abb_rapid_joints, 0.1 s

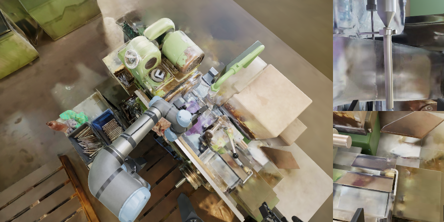R joints -71 -53 -113 -78 81 16, 372 -362 598, 47 -1 -88, 0 -100 1, 88. L joints -88 -100 -104 -182 -77 97, 627 125 408, 88 -20 -42, 41 -11 91, 87. Camera 276 148 1338, 20 17 -97, 62 -78 0
T_ROB_R: MoveAbsJ [-71.2,-52.8,-112.7,-77.7,80.6,16.1], vmax, fine, tool0;
T_ROB_R: g_MoveTo 87.6;
T_ROB_L: MoveAbsJ [-88.0,-99.8,-104.4,-181.8,-76.6,97.1], vmax, fine, tool0;
T_ROB_L: g_MoveTo 87.3;

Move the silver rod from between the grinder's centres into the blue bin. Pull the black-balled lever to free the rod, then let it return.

T_ROB_L: MoveAbsJ [-89.3,-101.9,-103.3,-182.5,-78.6,95.5], vmax, fine, tool0;
